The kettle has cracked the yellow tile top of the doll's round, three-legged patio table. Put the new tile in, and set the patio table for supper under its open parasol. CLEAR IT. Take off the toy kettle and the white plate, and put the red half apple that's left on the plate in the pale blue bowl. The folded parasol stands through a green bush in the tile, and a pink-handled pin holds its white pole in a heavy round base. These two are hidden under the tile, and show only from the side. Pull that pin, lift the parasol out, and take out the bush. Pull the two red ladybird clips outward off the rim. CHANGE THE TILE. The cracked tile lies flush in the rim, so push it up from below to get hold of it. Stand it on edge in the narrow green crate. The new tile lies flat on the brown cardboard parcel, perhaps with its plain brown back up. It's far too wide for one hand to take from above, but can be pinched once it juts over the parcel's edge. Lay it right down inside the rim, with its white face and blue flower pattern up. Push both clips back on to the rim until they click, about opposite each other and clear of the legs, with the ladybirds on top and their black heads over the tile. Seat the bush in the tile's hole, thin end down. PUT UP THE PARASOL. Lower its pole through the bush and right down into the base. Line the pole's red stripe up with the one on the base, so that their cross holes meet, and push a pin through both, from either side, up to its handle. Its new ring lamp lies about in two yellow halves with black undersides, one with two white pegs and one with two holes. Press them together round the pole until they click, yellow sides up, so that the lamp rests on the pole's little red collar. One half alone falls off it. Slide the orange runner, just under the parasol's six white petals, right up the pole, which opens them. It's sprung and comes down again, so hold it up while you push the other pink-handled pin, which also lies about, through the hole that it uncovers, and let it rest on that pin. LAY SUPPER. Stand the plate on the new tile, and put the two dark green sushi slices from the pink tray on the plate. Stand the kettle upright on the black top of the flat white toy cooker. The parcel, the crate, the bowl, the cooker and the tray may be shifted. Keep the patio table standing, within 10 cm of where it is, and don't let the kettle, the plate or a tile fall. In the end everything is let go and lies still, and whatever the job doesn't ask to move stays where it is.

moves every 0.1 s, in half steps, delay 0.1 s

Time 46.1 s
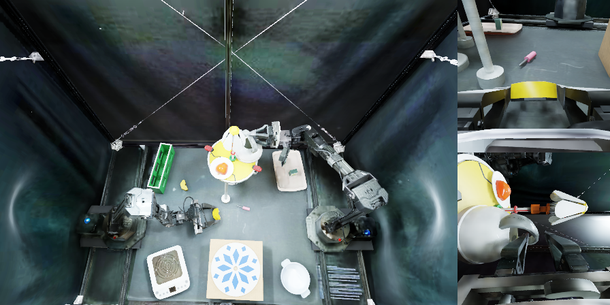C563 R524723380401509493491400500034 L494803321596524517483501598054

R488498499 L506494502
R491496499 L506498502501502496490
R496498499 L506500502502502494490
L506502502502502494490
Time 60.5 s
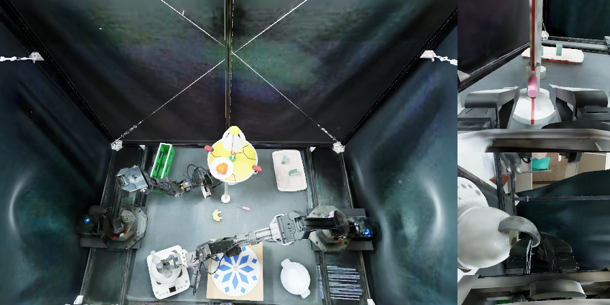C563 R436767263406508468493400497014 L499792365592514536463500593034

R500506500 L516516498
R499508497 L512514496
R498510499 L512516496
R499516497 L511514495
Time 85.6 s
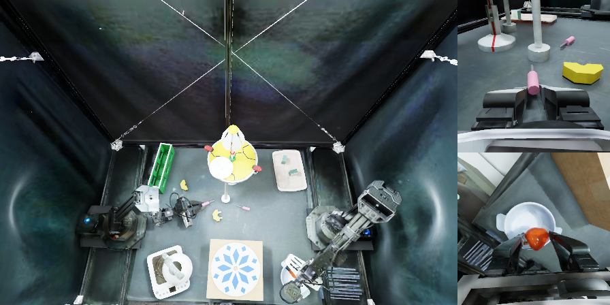C563 R574796257487598488426498567053 L477808334590526534465499593012

R512526489497494498500 L499506497
R507528493 L498506496
R506528494 L498506499
R504520493 L498506499
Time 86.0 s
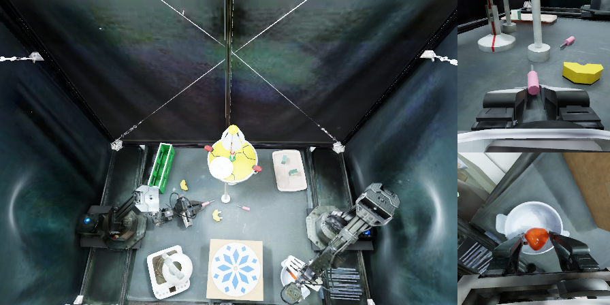C563 R575800256488598487425499566053 L477808334590526534465499593012

R506518494 L498506499
R506518494 L498506499
R505520496 L499506497
R505518496 L499504497
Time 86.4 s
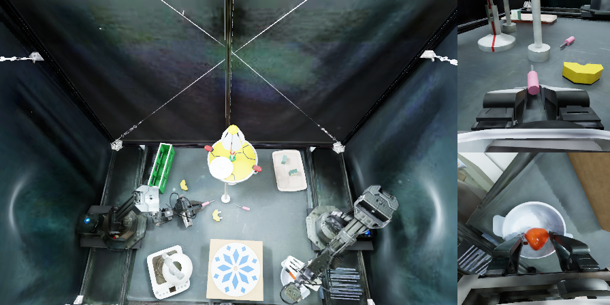C563 R575803256488598487424500565053 L477808334590526535465499593012

R505514496 L498506499
R505514496 L500506500
R505510496 L498506499
R503506495 L498504499
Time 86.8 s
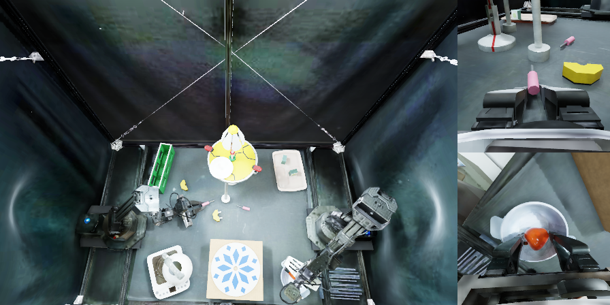C563 R575805256488598487424500565053 L477808334590526535465499593012

R505506496 L499506497
R505506496 L499506497
R505506496 L498506499
R505506496 L499504497
R505506496 L498504499
R505506496 L498506499
R505506496 L499506497
R505506496 L499506497
R505506496 L498506499
R507506497 L499506497
R505506496 L498506499
R505506496 L499506497
R507506497 L499504497
R507506497 L499506497
R505506496 L499504497
R505506496 L499506497
R506506499500498500514 L499502502499500502522
R506504502500498500509 L497502505499498502522
R504502505 L494498508500496500513
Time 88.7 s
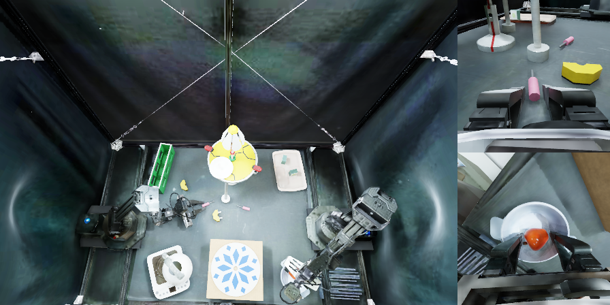C563 R575805256488598487424500565061 L477808333590526534465499594026

R503502507 L493496514
R501500506 L489498512
R502500504 L490496508
R500492500 L487488498
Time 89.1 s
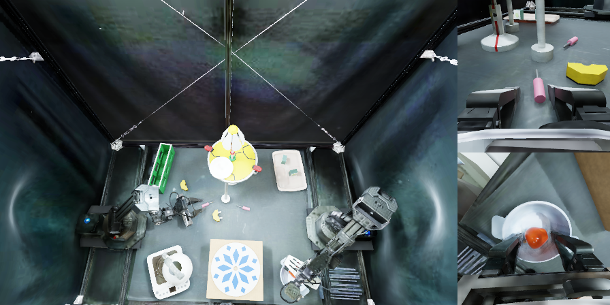C563 R575806257488598487424499565062 L477808335590526536463499593032

R496484495497500501500 L483480493
R496466492 L477464487
R494452491 L473450482500502500500
R491438492 L478450471501508506500
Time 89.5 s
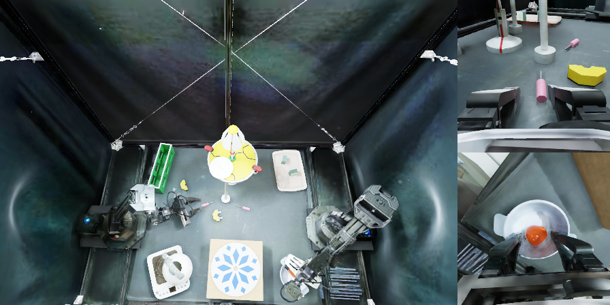C563 R575803258488599487424499565062 L474804335589526537462499593032

R489432495498498503500 L485458461501514510500
R476432511499496504500 L502466446500520514500
R461432522502494508500 L518472437501526517500
R469454518500498507500 L516484451499522512500
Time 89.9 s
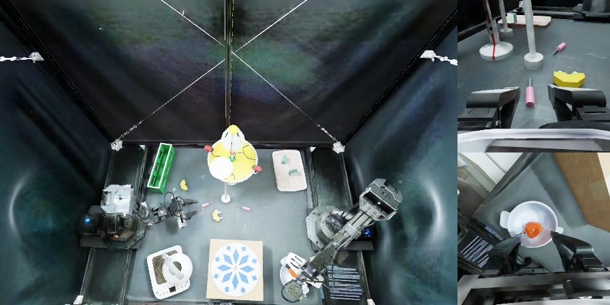C563 R573793260487598488423498564062 L473798328590532530470497595032

R463460523502498508500 L514486457499520512500
R455462532503494509500 L520484456501520513500
R443456546504494512500 L525478447503524514500
R460468528502496508500 L520484458502518508500
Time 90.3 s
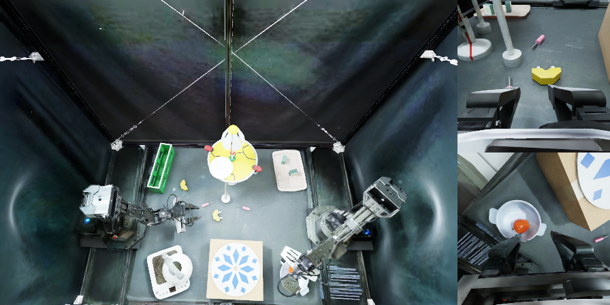C563 R566786266483598491422492562062 L474796321589542519482495598032

R461468529502498508500 L518480462502516508500
R456464533505494511500 L516478458502518511500
R445458547506494513500 L520472448503522514500
R458466534502496511500 L516478458502518508500
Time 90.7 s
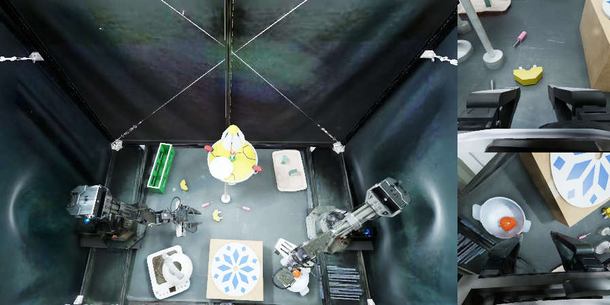C563 R560782274479598494421486559062 L476795314587549510492493599032

R458464534502496511500 L515474459502516508500
R455460542504496512500 L514472457502518511500
R447454551504496515500 L515466448503522514500
R460464538502498511500 L514470461502516508500
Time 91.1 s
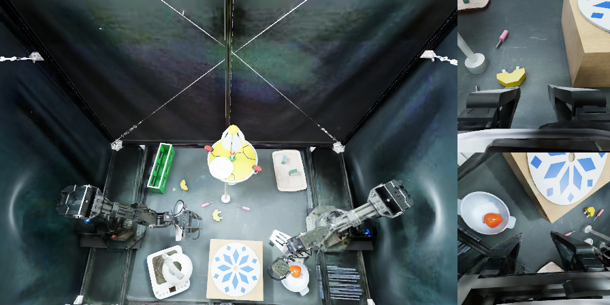C563 R553776282473596497420479556062 L476792307582557502503492600032

R461462537504496512500 L509468461501516510500
R458458542506494513500 L507464457501518513500
R451452552507494514500 L507458450503520514500
R462464539505498511500 L509466458501516510500
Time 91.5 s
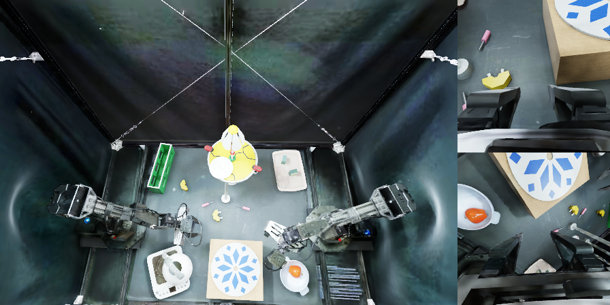C563 R546771291467595500420472553062 L476789301576564494514492599032

R462464539504498512500 L506464458498518511500
R472472520502496508500 L505468470501508506500
R465468532502498511500 L503462463504512508500
R456460541506496513500 L501454455509518511500
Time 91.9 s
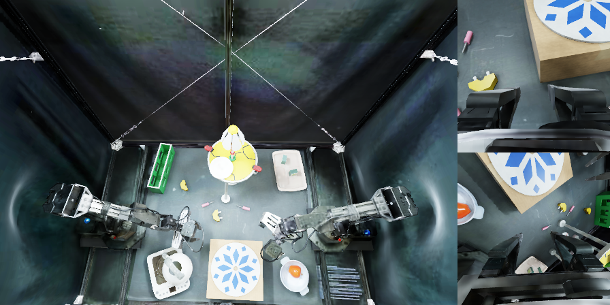C563 R542767298463593503421466551062 L475786296570570488522495597032

R465468532502496511500 L503460463512518508500
R463466538504498512500 L500458464507516507500
R458462544506496513500 L495454461504516512500
R454454556509496516500 L492446451504520515500
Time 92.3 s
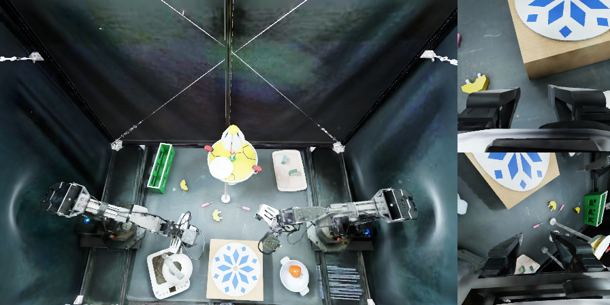C563 R537762306458590506422460547062 L473782290562577486531493595032

R462462542506498513500 L495456461503516509500
R462464542506498513500 L492458461503516509500
R459460547507496514500 L489454459504518512500
R454454558508496517500 L484450451506520516500
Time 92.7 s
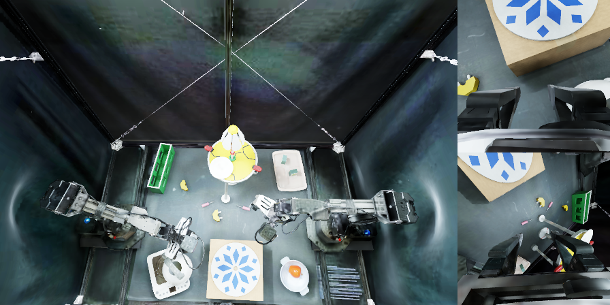C563 R531756315452587511423452543062 L470777284552584483541494591032

R464464543506498513500 L489458462505516511500
R464466543506498513500 L487458462505516511500
R460462550509496516500 L482460462506516513500
R456456562511496517500 L479456455506518516500
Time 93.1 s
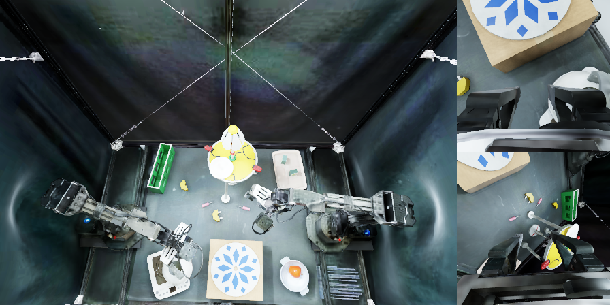C563 R526751325446583514426445538062 L466772278542589481549495587032

R465464549507498514500 L486466464505514511500
R466468547507498514500 L483470465507516512500
R462468554510496514500 L479470462507516514500
R459466566512498515500 L477468458511518517500
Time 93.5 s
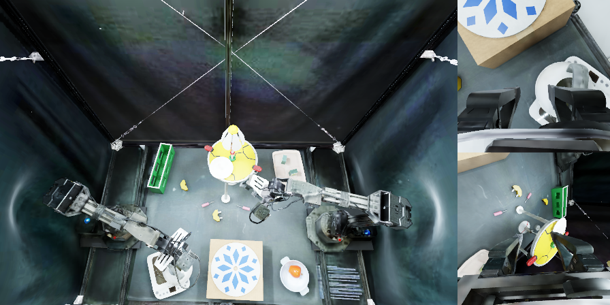C563 R521747335440578519429438533062 L461768273531593482557497582032

R467472550508500513500 L483472467507514512500
R470476542507500512500 L482480469507514512500
R470480538507498512500 L481484471507514512500
R472482539507498512500 L481484468508514510500
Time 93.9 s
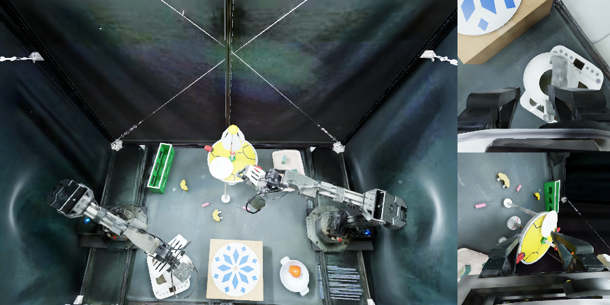C563 R517744344436573523432432528062 L457765269520597485564499577032

R477482535505500511500 L483484472506512509500
R480482527503500509500 L489486476506510506500
R481484518503500509500 L492490480506508506500
R484486513502500508500 L493490481504508505500
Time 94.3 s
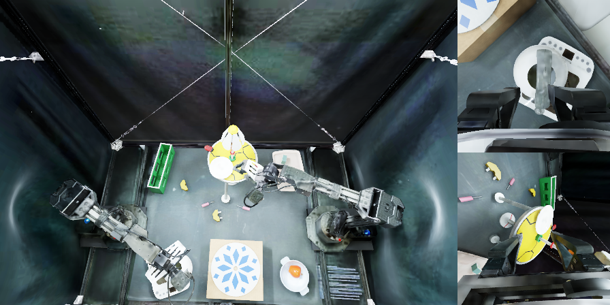C563 R515743350434571526434429525062 L453765265512599489569500573032

R485486512503500507500 L492490480504508505500
R485488512501498506500 L491490482504508505500
R485486512501498506500 L493490481502506504500
R487486508501500506500 L497490483502504501500
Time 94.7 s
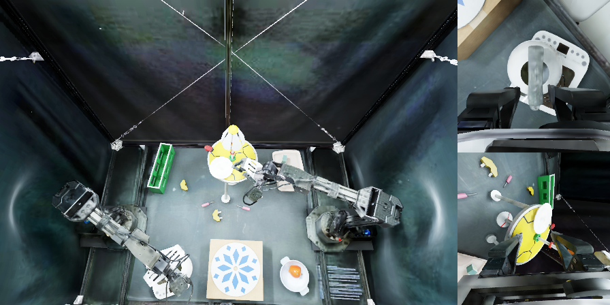C563 R513743353433569526435428523062 L451765264507599492572501570032

R489486502 L497490486502504501500
R491486499 L499490487
R489486498 L502488489
R491486499 L504488491
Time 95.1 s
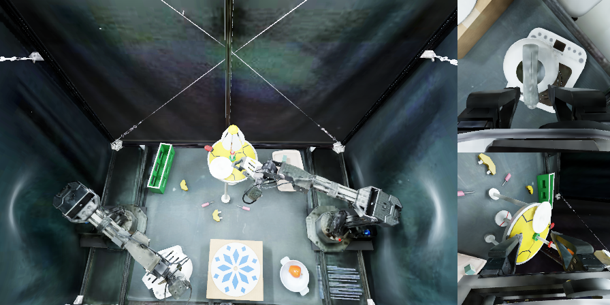C563 R513743354433569527435428523062 L450766263505600493573501569032

R491488499 L506488492
R491486499 L506488492
R489488498 L506488492
R489488498 L506488492
R489488498 L506486492
R491486499 L506488492
R491484499 L506488492
R492490497 L506488492
R494490498 L506488492
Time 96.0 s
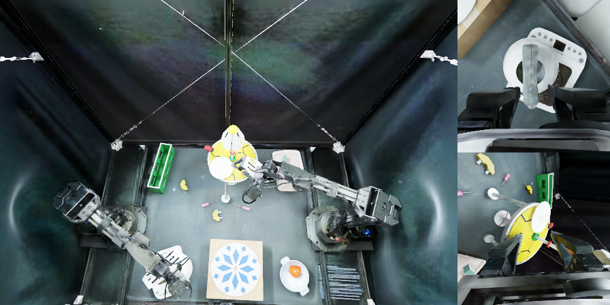C563 R513742354432569527435427522062 L450766263505600493573501569032

R494490498 L506488492
R494492498 L506488492
R494492498 L506488492
R494492498 L502490494
R494490498 L501494496
R494490498 L501496498
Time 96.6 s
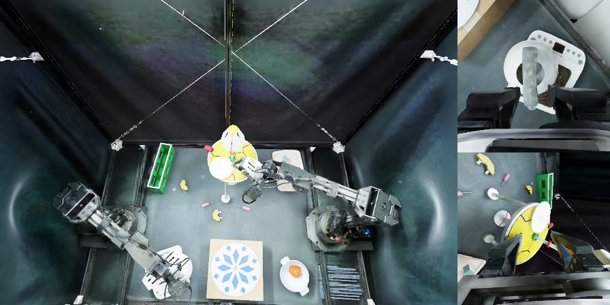C563 R513742354432568527435427522062 L450765262506600493573501568032

R494492498
R494490498
R495496497
R497496498
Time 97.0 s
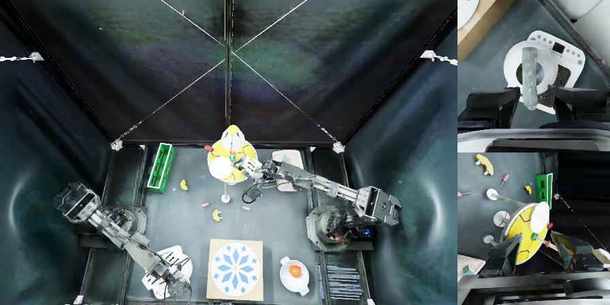C563 R512742354432568527436427523062 L450765262506600493573501568032

hold
hold
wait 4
R498502499499500502460 L502500501500500500519
R498500499499500502460 L499504502501502503519
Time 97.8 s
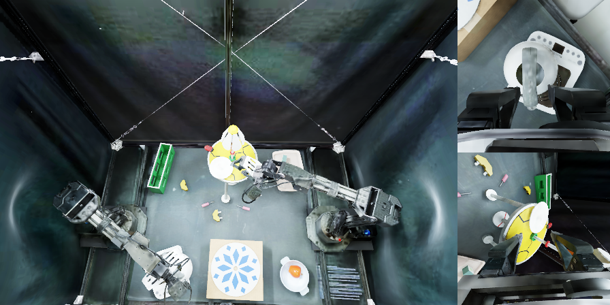C563 R512741354431568527437426523055 L450764261506600493573501568037

R500500500500500500466 L499512502501502503510
R502504501501500498485 L499516504
R502502501501500498494 L498520506
L496520507502500504500
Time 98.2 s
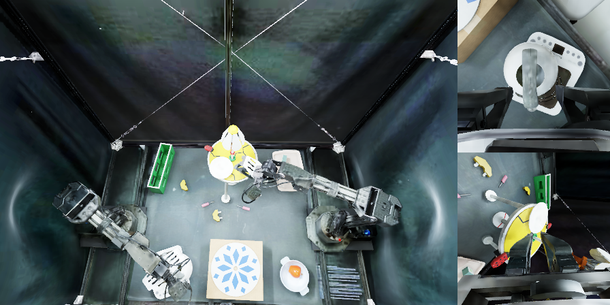C563 R512741354431567527437426523014 L451765261506600492573501568051

R501504498 L496522507
R501508496500500500500 L494524506
R500510493 L494526506
R500516493 L494524506
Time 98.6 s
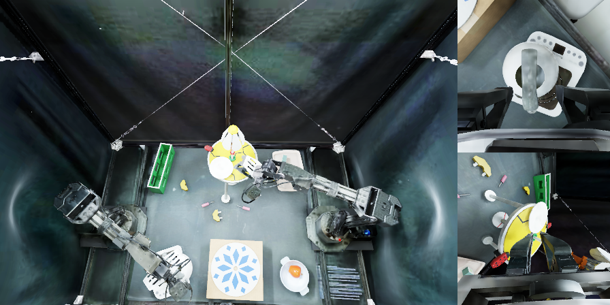C563 R512741354431567527438426524014 L451767261506600493573501568051

R499522490 L494526506
R499524487 L494526506
R498526489 L496526507
R497526491 L496526507
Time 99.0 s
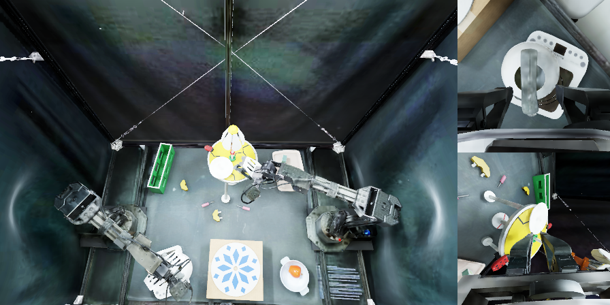C563 R511742353430566527438425524014 L451770261506600493573501568051

R497526491 L494526506
R497528491 L496524507
R497528491 L494524506
R498526492 L496520507
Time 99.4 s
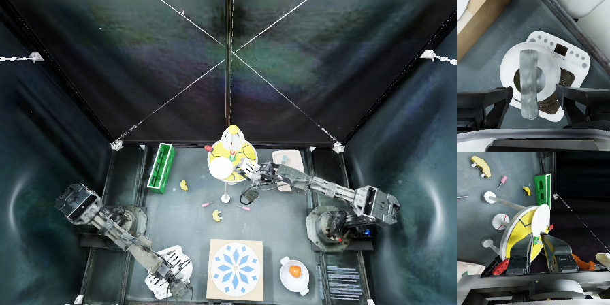C563 R510745353430566527438425524014 L451772261506600493573501568051

R498526492 L493518507
R500526493 L494516506
R501522491 L496514507
R503524492498498496500 L494512506
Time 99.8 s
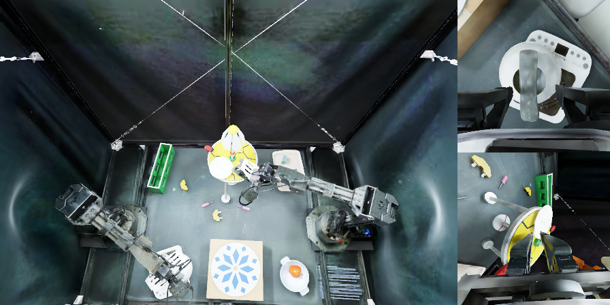C563 R510747353430566528438425524014 L451774261506600493573501568051

R502526489 L493512507
R502528489 L493510507
R503528492 L496510507
R502524489 L496510507
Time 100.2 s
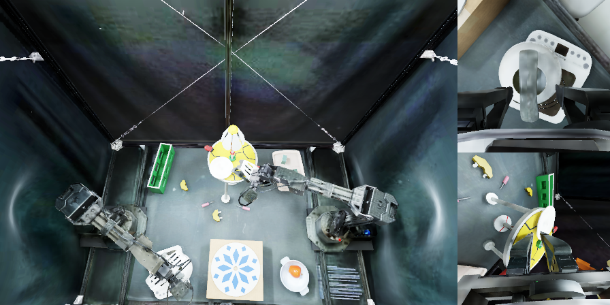C563 R510750353431567527438425525014 L451774261506600493573501568051

R503522492 L496510507
R504526491 L496508507
R500500500500500500500 L500500500500500500500
R500500500 L500500500
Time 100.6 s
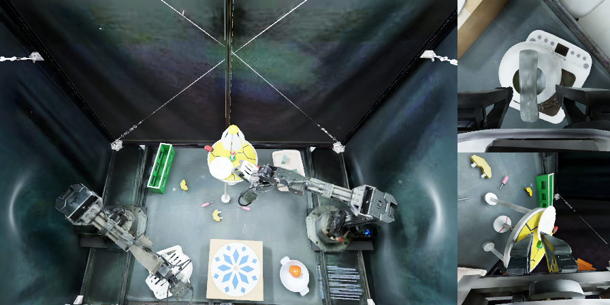C563 R509750353430566527439425525013 L451774261506600493573501568051

hold
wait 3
R500502500
R496502499
R490502501
